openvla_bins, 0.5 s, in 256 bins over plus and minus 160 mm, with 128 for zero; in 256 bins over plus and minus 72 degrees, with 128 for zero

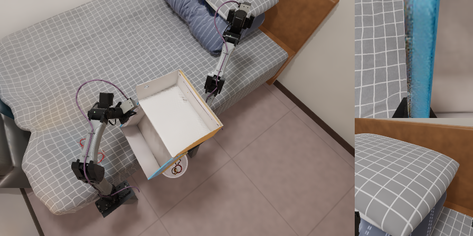R 373 -602 1133, 39 -80 46, 92 36 -15, 90. L -238 -30 1080, 60 -4 80, 50 80 -33, 5. Camera 1460, 0 -39 -92

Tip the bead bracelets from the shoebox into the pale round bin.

128 128 128 128 128 128 255 46 137 148 96 110 88 0
